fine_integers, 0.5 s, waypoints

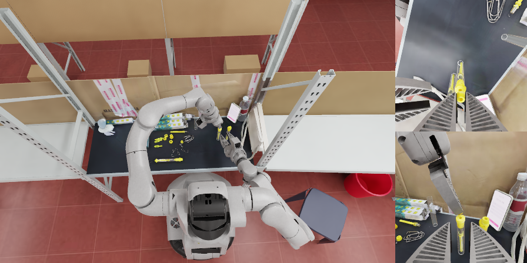R 457 -149 188, 87 24 -43, 26 -97 -1, 33. L 521 -124 190, 15 -31 -94, 90 43 0, 14. Camera -173 45 1453, 46 -2 -89, -5 -100 0
45679,-14947,18834,-25232,-3266,-15842,3335,52073,-12376,19022,15133,23949,-2670,1400

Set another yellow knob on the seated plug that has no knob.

45667,-14957,18820,-25219,-3249,-15853,3532,51961,-12848,18364,15069,23989,-2742,836
